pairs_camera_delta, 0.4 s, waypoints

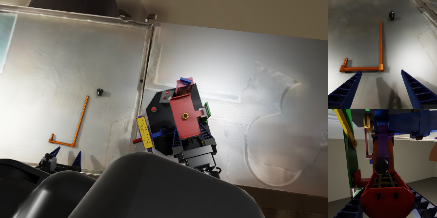R 76 56 791, -23 -85 48, -97 23 -6, 70. L -371 164 960, 16 -69 70, 98 20 -3, 83. Camera 973, 0 -25 -97

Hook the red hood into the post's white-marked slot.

R: position x=+0 y=-1 z=+0 grip=+15 | L: position x=+0 y=+0 z=+0 grip=-54
